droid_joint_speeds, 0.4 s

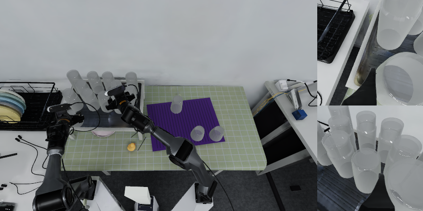R joints 59 120 -122 -35 45 40, 394 156 323, 72 46 -52, 53 -85 -3, 60. L joints 17 64 -47 0 32 -3, 308 389 255, 68 21 -71, 28 -96 -1, 70. Camera -114 -50 1084, 52 -1 -86, 2 -100 2

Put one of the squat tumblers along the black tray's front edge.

[0.00, 0.00, 0.01, 0.00, 0.00, 0.00, 0.62, 0.02, -0.01, 0.00, -0.05, 0.01, 0.05, 0.49]
